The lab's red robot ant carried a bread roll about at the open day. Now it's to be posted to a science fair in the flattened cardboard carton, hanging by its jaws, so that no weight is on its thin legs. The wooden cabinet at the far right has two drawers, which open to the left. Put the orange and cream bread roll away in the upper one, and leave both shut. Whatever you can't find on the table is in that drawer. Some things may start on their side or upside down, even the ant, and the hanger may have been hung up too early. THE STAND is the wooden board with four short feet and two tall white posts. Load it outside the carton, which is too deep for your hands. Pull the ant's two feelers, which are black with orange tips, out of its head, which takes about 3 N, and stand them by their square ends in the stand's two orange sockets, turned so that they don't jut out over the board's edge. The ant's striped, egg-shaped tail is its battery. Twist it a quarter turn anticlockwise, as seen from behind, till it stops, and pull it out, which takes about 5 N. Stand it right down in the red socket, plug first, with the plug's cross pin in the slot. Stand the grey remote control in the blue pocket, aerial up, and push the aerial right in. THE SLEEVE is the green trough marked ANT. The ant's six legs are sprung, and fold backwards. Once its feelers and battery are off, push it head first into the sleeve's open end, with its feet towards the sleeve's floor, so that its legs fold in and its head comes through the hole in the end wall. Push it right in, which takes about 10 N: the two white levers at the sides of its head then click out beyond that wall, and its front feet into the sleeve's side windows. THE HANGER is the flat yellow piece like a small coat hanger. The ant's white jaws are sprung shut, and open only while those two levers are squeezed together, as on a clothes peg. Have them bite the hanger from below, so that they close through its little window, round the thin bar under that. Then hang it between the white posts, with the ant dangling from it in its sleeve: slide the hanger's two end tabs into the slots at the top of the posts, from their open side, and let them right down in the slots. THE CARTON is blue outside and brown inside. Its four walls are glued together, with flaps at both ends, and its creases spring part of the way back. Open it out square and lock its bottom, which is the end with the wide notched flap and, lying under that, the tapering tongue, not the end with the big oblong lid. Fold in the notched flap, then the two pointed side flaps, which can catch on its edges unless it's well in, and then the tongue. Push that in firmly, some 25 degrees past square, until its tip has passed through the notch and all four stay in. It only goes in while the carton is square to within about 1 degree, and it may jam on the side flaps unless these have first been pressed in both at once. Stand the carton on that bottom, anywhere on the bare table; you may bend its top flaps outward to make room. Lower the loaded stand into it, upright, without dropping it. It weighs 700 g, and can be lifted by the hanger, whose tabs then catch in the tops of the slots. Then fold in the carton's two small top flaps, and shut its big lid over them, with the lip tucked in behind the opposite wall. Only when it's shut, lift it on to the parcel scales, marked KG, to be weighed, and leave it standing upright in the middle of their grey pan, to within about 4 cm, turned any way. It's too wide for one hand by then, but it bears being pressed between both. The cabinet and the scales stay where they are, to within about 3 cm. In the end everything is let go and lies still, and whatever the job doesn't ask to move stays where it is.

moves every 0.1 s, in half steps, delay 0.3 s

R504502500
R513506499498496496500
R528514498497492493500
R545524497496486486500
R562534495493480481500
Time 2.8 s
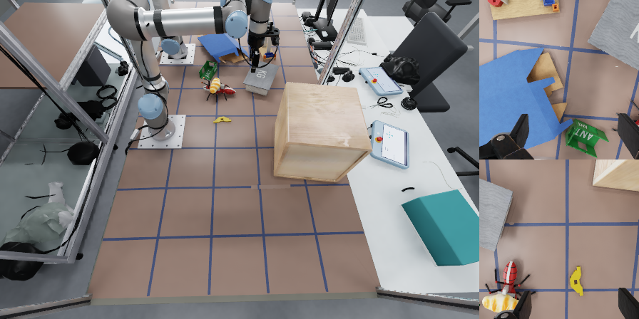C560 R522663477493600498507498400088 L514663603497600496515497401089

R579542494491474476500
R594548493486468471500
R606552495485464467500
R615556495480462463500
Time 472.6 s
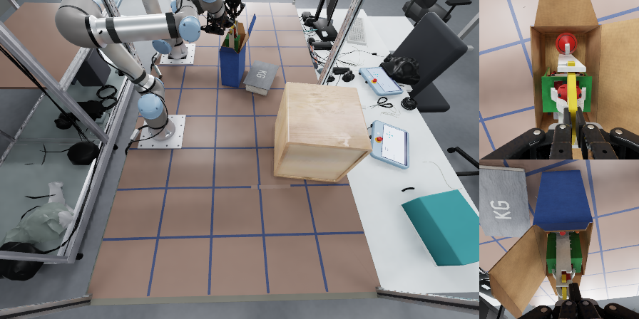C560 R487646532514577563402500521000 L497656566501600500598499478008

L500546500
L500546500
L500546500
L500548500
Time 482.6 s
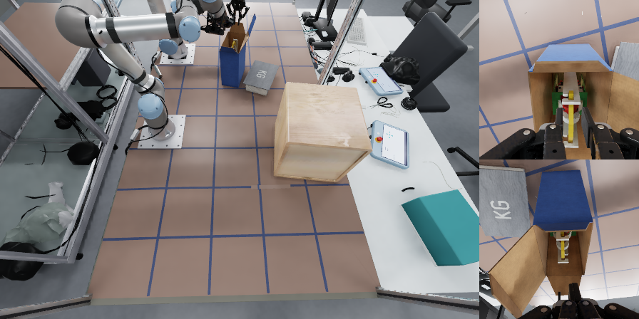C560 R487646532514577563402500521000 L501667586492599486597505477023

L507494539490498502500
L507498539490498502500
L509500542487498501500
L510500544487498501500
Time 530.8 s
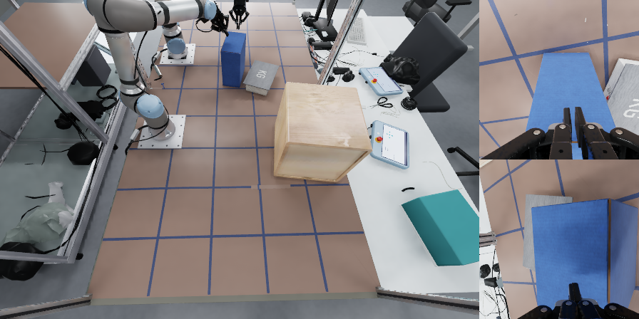C560 R489674564553585492416553514000 L503684603494593463599500483009

R489510382540490539500
R487506411533492529500
R489502443524494518500
R493502466513496509500
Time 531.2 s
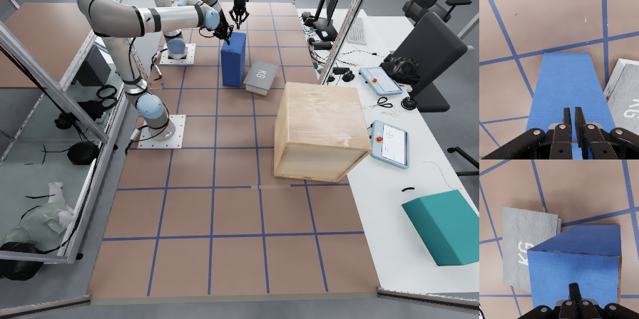C560 R491676547535594505407533517000 L503684603494593463599500484009

R496502482507498506500
R498502490
R498502496
R499502498
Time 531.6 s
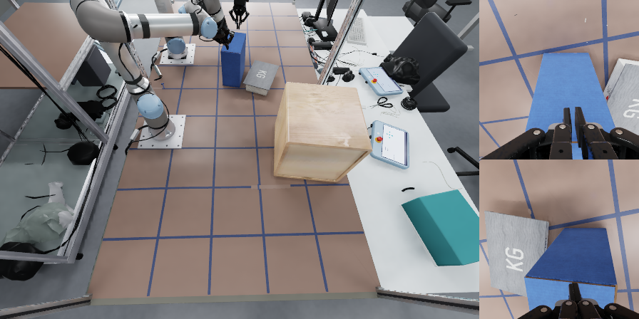C560 R490676539526595517404523518000 L503684603494593463599500484009

hold
hold
R501508493502500504500
R503522479509498514500
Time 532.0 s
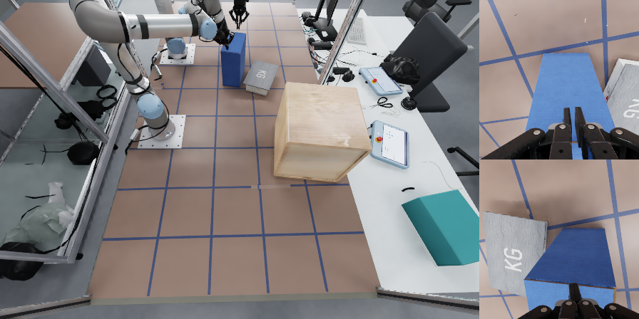C560 R489676538525595518404522518000 L503684603494593463599500484009

R507538463518496525500
R511546448531494532500
R512544446536494534500
R511532453535494528500
R509520467526496519500
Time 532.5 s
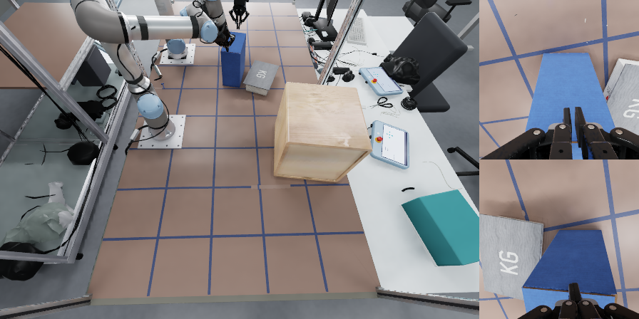C560 R490679536520596521403516517000 L503684603494593463599500484009

R507510481516498510500
R504504489509500505500
R502502495
hold
